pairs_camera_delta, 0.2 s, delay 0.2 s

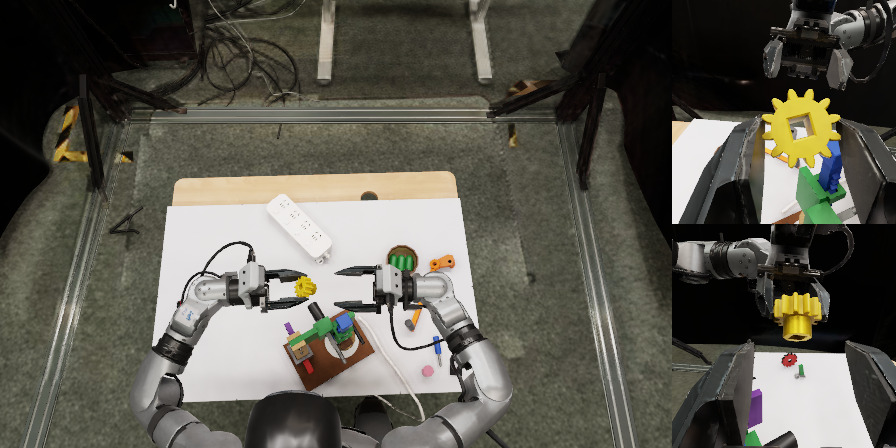R 8 119 875, -100 0 1, 1 -94 34, 51. L -63 118 880, 100 -6 7, 8 89 -44, 39. Camera 1196, -1 -38 -92

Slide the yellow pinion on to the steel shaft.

R: position x=+0 y=+0 z=+0 rotation rx=+0.1 ry=-0.1 rz=+0.0 grip=+1 | L: position x=+9 y=-2 z=-16 rotation rx=+0.2 ry=+3.7 rz=-0.9 grip=-39
